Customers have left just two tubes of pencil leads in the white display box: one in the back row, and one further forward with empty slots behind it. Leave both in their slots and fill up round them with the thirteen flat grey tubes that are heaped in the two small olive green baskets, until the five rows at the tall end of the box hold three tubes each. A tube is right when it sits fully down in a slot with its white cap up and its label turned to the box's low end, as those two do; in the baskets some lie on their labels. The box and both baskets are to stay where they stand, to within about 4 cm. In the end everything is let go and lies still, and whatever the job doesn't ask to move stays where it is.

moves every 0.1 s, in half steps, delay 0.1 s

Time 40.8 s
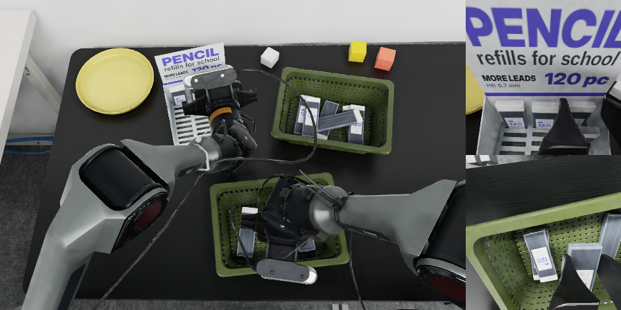C566 R514694296502600509401501514031 L483683375484542589598498518039

R555386567541472468490 L513442459500504494500
R572408598558466454490 L536420446499516473500
R579420617568464447490 L555408438496526456500
R581424629573462442490 L576412439485538434500
R583424630572462440490 L594416442478548423500
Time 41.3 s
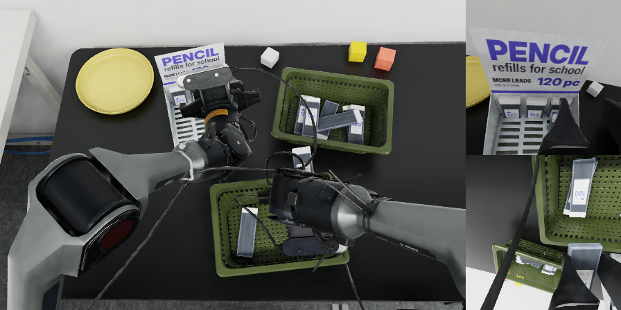C566 R526676313523588541403526497031 L487671367499545589598483510039

R577424623566464441490 L603420437467552422537
R569428617563466442490 L602422433457550429537
R550444588546476456490 L597420426449546444522
R534456559533484470490 L594418423444542458505
R518468532520494484490 L590418428446534478500
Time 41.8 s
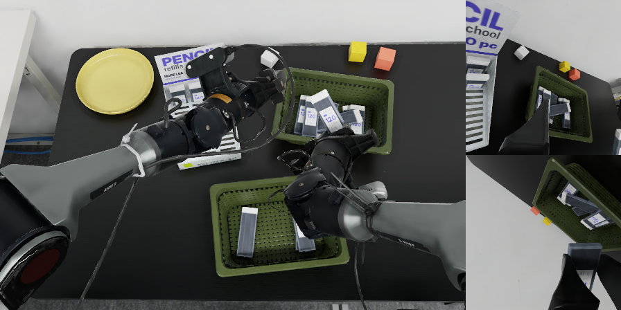C566 R540666335533554577421561491031 L509655354551554567577437493075

R511476516512500492490 L579422434446524495500
R509480508507502496490 L566454460457510508500
R508482506505502496490 L565490481468504513500
R507482504505502496490 L562530499481500512500
R506482505505502496490 L553548512490500507500
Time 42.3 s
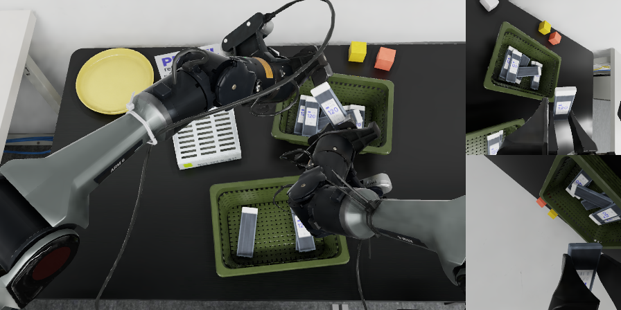C566 R541665337533550580423564492031 L523644346560567544573432503076

R506484505505502496490 L537536512
R503486503 L523516508
R501490502 L515498502
R499492502 L513488501
R496494501 L512486499
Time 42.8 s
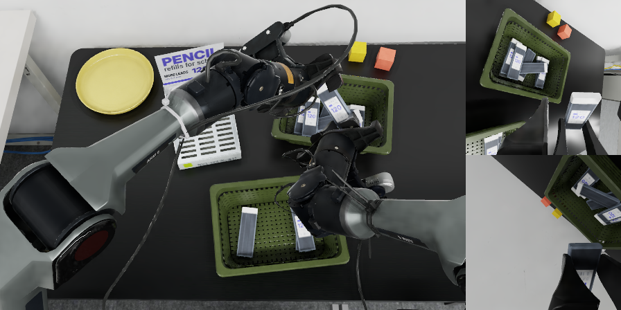C566 R542664337535548581425565494031 L529653348556572540576436508076

R496496501 L510488499
R496496501 L510490499
R496498501 L510490499
L508490498
L506494498
L504496499
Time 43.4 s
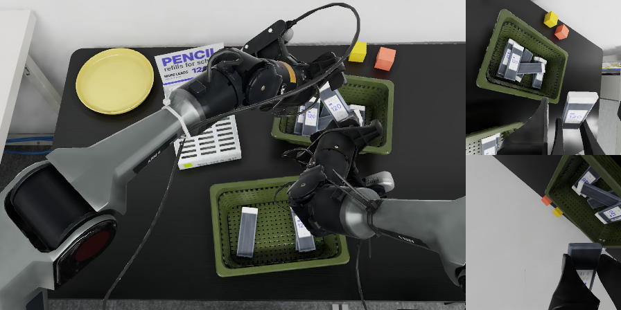C566 R542663338534547581425565494031 L530651348557571540576435507076

hold
hold
hold
hold
L501502504500500500471
L504504505499500498471
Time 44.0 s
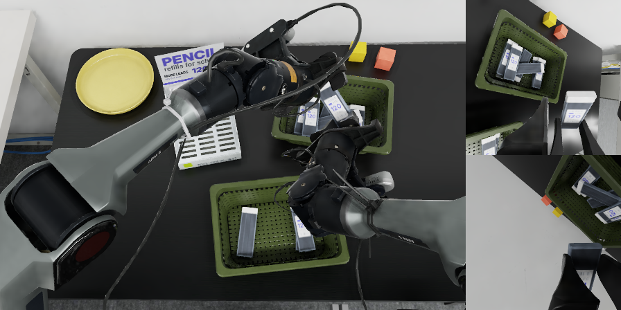C566 R542663338534547581424565494031 L530651348558571540576435506076

L507510509499498498484
L508514512497496497500
L508514512
L505510509497496497500
L502504506
